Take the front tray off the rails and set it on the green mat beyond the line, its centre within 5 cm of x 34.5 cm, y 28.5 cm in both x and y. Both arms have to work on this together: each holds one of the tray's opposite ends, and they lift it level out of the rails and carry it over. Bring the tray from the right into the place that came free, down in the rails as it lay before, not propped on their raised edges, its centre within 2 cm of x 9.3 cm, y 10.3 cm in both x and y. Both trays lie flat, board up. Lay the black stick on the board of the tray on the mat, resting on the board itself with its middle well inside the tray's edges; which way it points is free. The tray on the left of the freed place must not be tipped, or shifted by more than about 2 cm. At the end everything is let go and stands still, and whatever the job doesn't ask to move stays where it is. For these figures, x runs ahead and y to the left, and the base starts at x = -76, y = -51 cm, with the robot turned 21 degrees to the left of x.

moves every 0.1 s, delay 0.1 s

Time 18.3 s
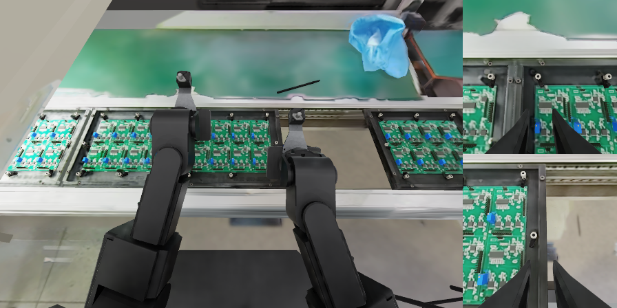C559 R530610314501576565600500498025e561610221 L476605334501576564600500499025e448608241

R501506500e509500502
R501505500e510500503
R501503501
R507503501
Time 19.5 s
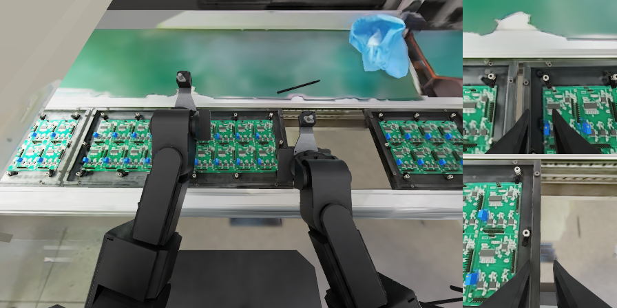C559 R536611314499575566600501501026e570609221 L476605334501576564600500499025e448608241

R516502500
R519502500
R519502500
R516502500
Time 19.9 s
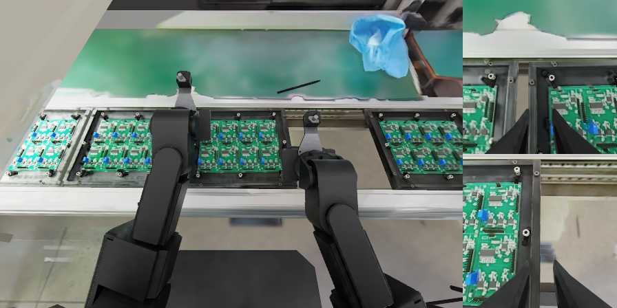C559 R538611314499575566600501501026e571609220 L476605334501576564600500499025e448608241

R512502500
R511502500
R510502500
R510502500
R510502500
R510502500
R510502500
R510502500
R507502500 L498505499
R505502501 L496509498501500500500
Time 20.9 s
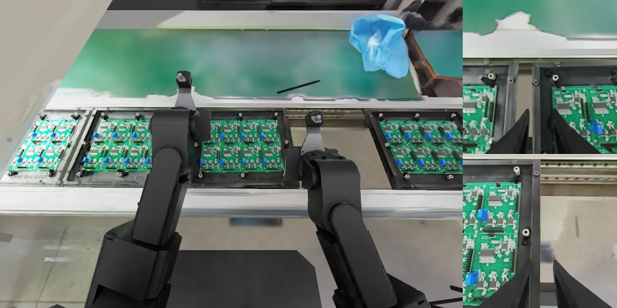C559 R539611314499575566600501501026e572608220 L476605334501576565600500499025e448608241

R503502501 L495512496
R501502501 L495514494
R501503501 L497513494
R499503502 L497512495
